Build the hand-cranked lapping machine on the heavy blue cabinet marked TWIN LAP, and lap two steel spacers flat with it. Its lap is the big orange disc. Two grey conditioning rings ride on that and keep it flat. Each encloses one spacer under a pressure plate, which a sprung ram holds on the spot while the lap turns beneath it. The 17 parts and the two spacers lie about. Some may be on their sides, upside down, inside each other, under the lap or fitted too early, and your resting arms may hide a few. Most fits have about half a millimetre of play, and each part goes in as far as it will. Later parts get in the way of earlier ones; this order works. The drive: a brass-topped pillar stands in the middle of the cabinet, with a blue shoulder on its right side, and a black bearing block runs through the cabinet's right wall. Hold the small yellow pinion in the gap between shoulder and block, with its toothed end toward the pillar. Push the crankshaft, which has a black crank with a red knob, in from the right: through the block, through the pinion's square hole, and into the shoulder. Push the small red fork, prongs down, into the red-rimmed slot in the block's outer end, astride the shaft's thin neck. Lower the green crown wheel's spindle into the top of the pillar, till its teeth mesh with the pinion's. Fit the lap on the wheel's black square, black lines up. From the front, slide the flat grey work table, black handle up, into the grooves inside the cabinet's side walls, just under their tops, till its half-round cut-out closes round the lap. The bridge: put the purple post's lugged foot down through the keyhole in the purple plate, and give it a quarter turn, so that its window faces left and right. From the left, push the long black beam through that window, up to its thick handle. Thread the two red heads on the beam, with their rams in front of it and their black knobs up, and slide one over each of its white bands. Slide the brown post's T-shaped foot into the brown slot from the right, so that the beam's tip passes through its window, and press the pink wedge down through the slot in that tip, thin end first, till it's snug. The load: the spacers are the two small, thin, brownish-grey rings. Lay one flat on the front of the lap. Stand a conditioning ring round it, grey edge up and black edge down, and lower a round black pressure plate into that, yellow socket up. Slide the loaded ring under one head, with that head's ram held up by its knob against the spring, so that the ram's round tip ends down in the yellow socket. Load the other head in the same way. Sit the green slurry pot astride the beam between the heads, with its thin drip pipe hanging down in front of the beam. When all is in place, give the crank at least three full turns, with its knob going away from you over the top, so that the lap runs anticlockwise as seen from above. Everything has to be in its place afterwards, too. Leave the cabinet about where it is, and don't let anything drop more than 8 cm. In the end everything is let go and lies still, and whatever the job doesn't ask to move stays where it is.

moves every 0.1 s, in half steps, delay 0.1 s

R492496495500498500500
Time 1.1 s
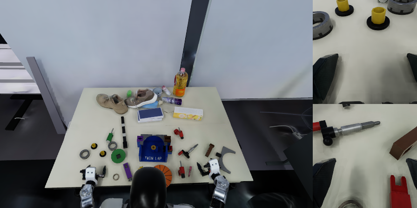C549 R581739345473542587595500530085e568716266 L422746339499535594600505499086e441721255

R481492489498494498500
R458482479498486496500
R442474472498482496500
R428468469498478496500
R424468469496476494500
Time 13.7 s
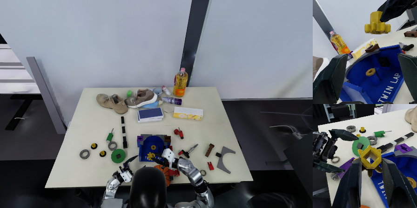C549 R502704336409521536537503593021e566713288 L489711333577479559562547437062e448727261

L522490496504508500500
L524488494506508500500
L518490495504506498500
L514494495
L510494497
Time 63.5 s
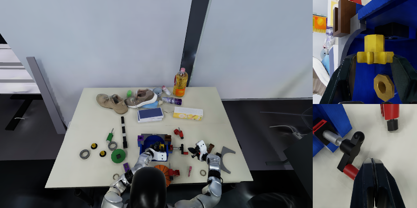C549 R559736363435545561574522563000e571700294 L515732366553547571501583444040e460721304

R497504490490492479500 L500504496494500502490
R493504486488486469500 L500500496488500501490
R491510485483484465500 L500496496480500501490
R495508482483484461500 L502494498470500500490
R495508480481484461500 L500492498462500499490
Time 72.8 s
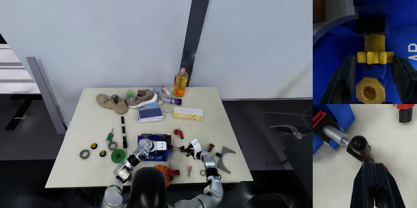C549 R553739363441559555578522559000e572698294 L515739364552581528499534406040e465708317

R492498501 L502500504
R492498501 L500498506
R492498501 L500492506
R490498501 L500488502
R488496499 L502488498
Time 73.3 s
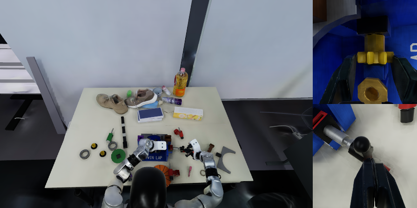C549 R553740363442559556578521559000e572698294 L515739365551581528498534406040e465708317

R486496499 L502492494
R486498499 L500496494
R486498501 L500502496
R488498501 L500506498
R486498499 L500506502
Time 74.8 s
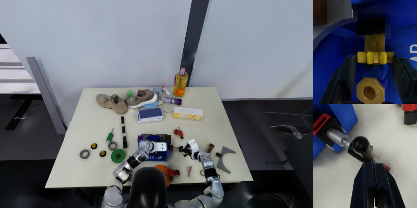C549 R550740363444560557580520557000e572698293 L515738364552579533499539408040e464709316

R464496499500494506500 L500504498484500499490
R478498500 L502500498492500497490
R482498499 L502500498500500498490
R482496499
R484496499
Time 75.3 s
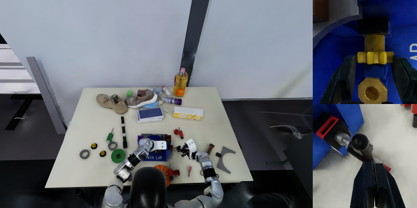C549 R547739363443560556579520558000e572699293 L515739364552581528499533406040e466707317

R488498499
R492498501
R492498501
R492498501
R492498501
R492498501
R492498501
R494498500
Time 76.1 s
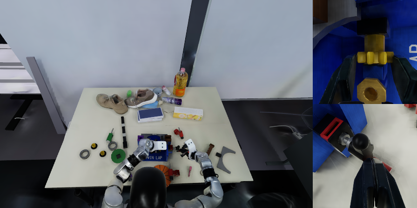C549 R546739362442559556578521559000e572699293 L515739364552581529499534406040e465708317

R496498500
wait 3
R496498500 L500500500500500500520
R496498500 L500500500500500500520
R490496501 L500500500500500500517
R490496503
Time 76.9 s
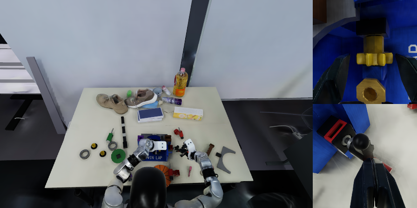C549 R545739362441559555577522559000e572699293 L515739364552581528499534406056e465708317

R486496503
R486496503
R486494503 L496494498
R486494503 L492488497
R490496503 L483478493
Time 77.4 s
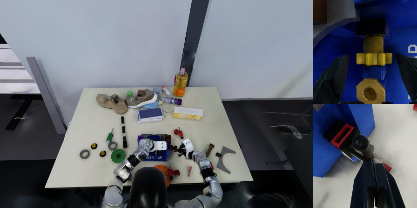C549 R541739362441559555577522559000e572699294 L515738364552581528499534406058e465708317

R494496504 L479474491
R494494502 L481472491
R492496503 L483476493
R492496503 L488484497
R492496503 L488486499
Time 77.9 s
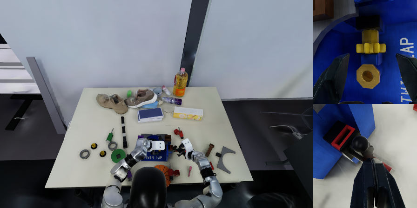C549 R541739363442560555578522558000e571699294 L512733362552581527498533406058e462707317

R494494502 L488486499
R494494502 L486484501
R494496500 L486484501
R494496500 L486486501
R494494502 L490488503
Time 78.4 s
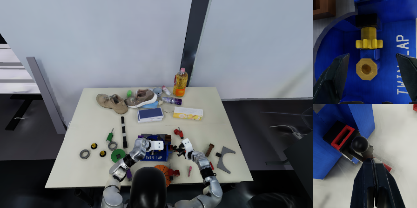C549 R541739363442560556578522558000e571699294 L510731360552581527498533406058e460707317

R494494502 L494492504
R494496500 L494496506
R494496500 L494496506
R494496500 L494496506
R494494502 L494496506
R494494500 L494496506
R494496500 L494496506
R494496502 L496496504
R494496500 L498498504
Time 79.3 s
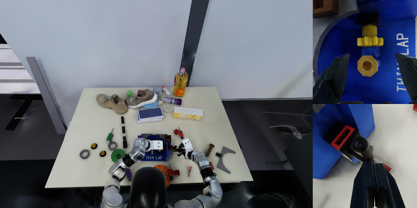C549 R541739363442560556578521558000e572699294 L510730360552581528499533406058e459706317

R494496500
R494496500
R494496500
R500490498
R506484494
R517474487
R531468482
R535474483
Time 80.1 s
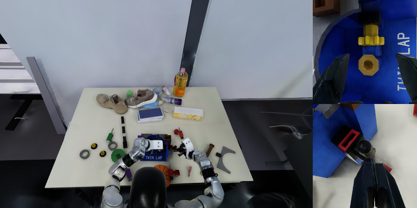C549 R541735362440558555576522561000e573698292 L509730361552581528499533406058e459706318

R535486485496506496500
R535500483498508496500
R543508481500512496500
R558514470504518494514
R572512465507522491507
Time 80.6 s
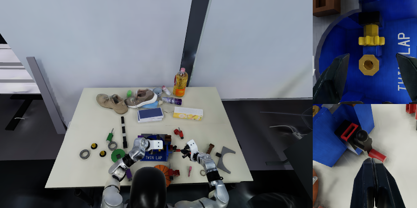C549 R546732358440558556577523559000e576695288 L509730361552581528499534406058e459706318

R562506471507518491500
R560500476510518493507
R568506469509520491510
R581514458507524489507
R559500478509518491500
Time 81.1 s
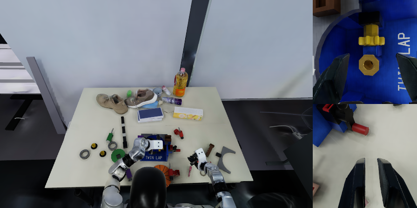C549 R560737348451558565586518548014e579693275 L509730361552581528499534406058e459706318

R558502476509518491516
R568506469507520491515
R583512458507524489508
R562502475507518491500
R566502475509518489512
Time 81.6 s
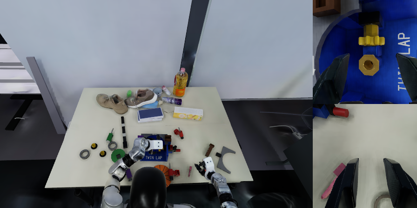C549 R571739340461555574591514538029e580690266 L509730361552581528499534406058e459706318

R574510467507520489512
R583518454505524488507
R564510467503518490500
R556510470501516490505
R552512472501514492505
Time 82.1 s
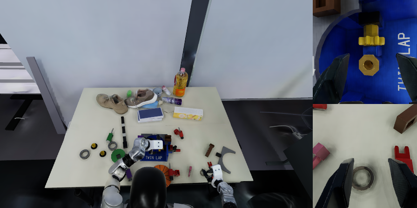C549 R582740334472551581596508528042e580690260 L509730361552581528499534406058e459706318

R554516468499514492500e495512480
R548514470497512492500
R540516471495510490500
R534514475495508490500
R530514478495506492500
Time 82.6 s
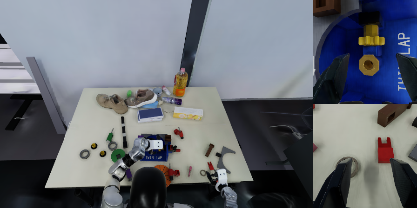C549 R588740330478548585598507521045e579692257 L509730361552581528499534406058e459706318

R530516478493506492500
R530516476493506492500
R530516476493508492500
R526516478493506492500
R521516480491506493500
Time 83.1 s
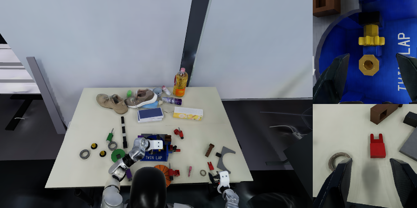C549 R591741329481546587598505518045e578693256 L509730361552581528499534406058e459706318

R517514483492504495500
R517512485492504495500
R515512485492502495500
R515514485492502495500
R515512485492502495500
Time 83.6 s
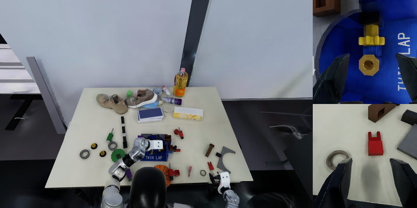C549 R592741328482546587598505518045e578693256 L509730361552581528499534406058e459706318

R515512487491504493500
R515512487492504495500
R517514485491504493500
R515514485492502495500
R515512485492502495500
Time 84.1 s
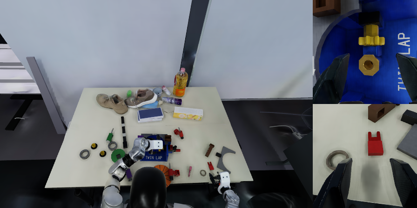C549 R592741328482547587598505518045e578693256 L509730361552581528499534406058e459706318

R515512485492502495500
R515514485492504495500
R515514485491504493500
R515514485491504493500
R515514485492504495500
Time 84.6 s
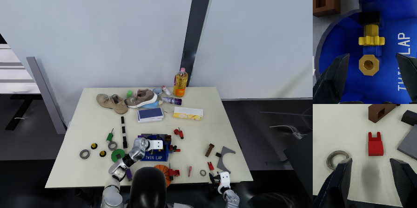C549 R592741328482547587598505518045e578693256 L509730361552581528499534406058e459706318

R515512487492502495500
R515512485492502495500
R517516489491502493500
R518520493489504491500
R520530503489504489500
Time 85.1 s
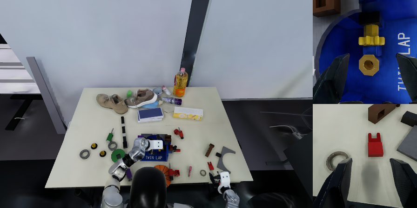C549 R592741329482546587598505518045e578694257 L509730361552581528499534406058e459706318

R523542506485504487500
R523546510485504487500
R521550507483504487500
R518544505485506491500
R516540501485504491500
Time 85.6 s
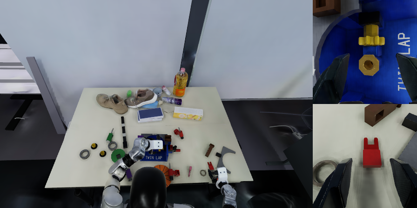C549 R593745336484548586598501518045e578698262 L509730361552581528499534406058e459706318

R516534495487504493500
R517530491487504493500
R517524485489504493500
R517524481488504495500
R517522479488504495460
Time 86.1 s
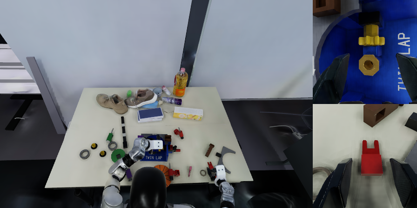C549 R593747339484548586598500518045e577700265 L509730361552581528499534406058e459706318

R517524479488504495460
R517522479490504495469
R515524479488504495478
R515522479488504495478
R517522479488504495478
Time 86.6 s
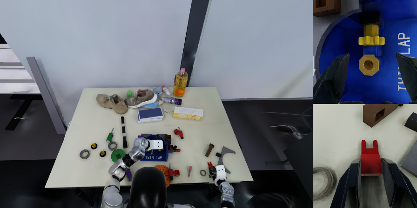C549 R593747339485548586598500518023e577701265 L509730361552581528499534406058e459706318

R515522479488504495490
R515524479488504495490
R515518479488504495490
R515512479488504495490
R515496481488504495490
R515484481490504495490
R515472487494504496490
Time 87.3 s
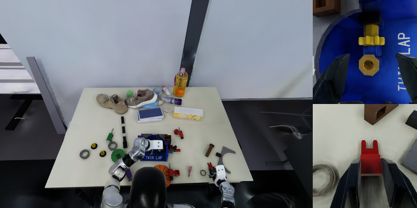C549 R592747338485551585598500518023e578699264 L509730361552581528499534406058e459706318

R514464493496504496490
R516474493496504496490
R515484491494504496490
R515496491494506496490
R517502489494506494490
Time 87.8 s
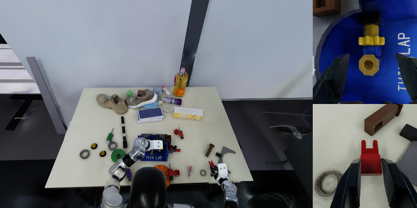C549 R592739337484551585598500518023e579693263 L509730361552581528499534406058e459706318

R517506489494504494490
R517508489494504494490
R517508489494504494490
R519508489494504494490
R519508489494504494490
R519508489494504494490
R517508491494504494490
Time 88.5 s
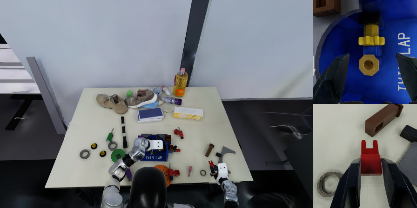C549 R592739337484551585598501518023e579692262 L509730361552581528499534406058e459706318

R517508491494504494490
R513508491496504494490
R511508491496504494490
R511508491496504496490
R511506491496502496490
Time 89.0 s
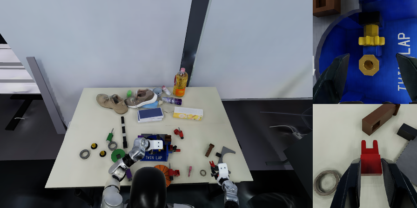C549 R593739337486552584599500517023e579692262 L509730361552581528499534406058e459706318

R511506491496502496490
R512506493496502496490
R510506493496502496490
R510506493496502496490
R509508491496502496490
R511508491496502496490
R511508491496502496490
R501504492496500498490 L498498496496502498500
R489500493498496500490 L496496494492504497500
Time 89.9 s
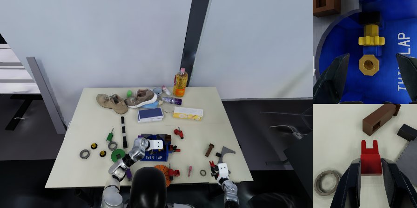C549 R593739337485552584598500517023e580692262 L509730361552581528499534406058e459706318

R467492492500488504490 L493492486483510493500
R452482495503482508490 L487488483475512490500
R436478497505476512490 L484484479471516486500
R428474499505474516490 L484482477469516482500e473474508
R440480498505478512490 L489484481475514484500e474474508
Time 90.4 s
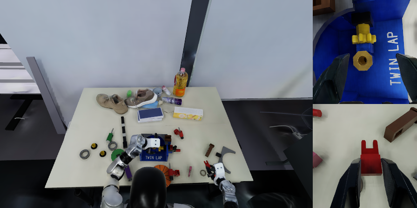C549 R583736337471548583595506529023e580691261 L507727358558580513494521402058e457704318

R440480496503478512490 L490486479473514482500
R434480497505476514490 L494486474472514480500
R440482496503478512490 L488484479474512480500
R438482496503478512490 L487480481476510478500
R432480497503476514490 L486480479474510476500e476484500
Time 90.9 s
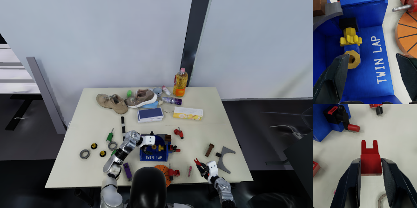C549 R568730337451539578587514547023e580690261 L505724354569573493486504401058e453701319

R438482496503478512490 L487484481476508478500e474482500
R435486495503478512490 L484484479476506476495
R431488493501476514490 L492482474476508472495
R437488494501478514490 L489482481480506473500
R437490492501478514490 L485480483480504471500
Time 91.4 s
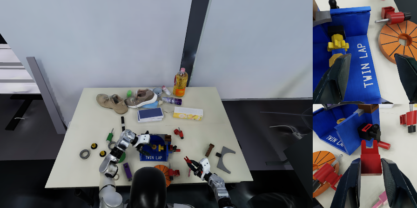C549 R553724338434528570575520563023e580691263 L502721350579558479480491402054e449699319

R431488493501476514490 L483478481480502469500e475500490
R437490492501478512490 L485478483482500471500e473496490
R435494493499476512490 L488480479482500469495
R431492491499476512490 L488482477480500467495
R435494493499478510490 L487480483484498469500
